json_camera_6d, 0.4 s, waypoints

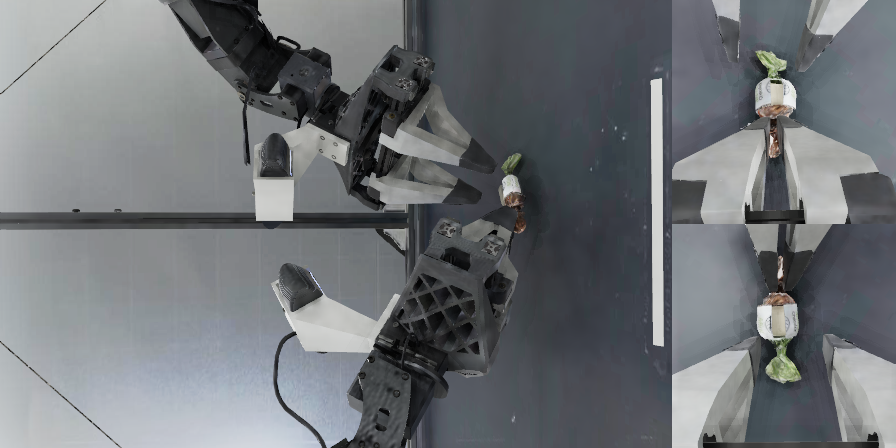R 112 -37 499, 86 46 -22, -9 56 82, 33. L 130 7 463, 52 -73 45, -13 -58 -80, 5. Camera 232, -99 1 -17
{"right": {"position": [0.112, -0.037, 0.499], "rotation": [-0.504, 0.686, -0.525, -0.094, 0.561, 0.823], "gripper": 0.033}, "left": {"position": [0.130, 0.007, 0.463], "rotation": [-0.843, -0.363, 0.397, -0.126, -0.584, -0.802], "gripper": 0.005}}

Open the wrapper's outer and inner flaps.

{"right": {"position": [0.111, -0.026, 0.488], "rotation": [-0.510, 0.669, -0.541, -0.092, 0.582, 0.808], "gripper": 0.034}, "left": {"position": [0.132, 0.009, 0.466], "rotation": [-0.841, -0.365, 0.400, -0.124, -0.589, -0.799], "gripper": 0.001}}
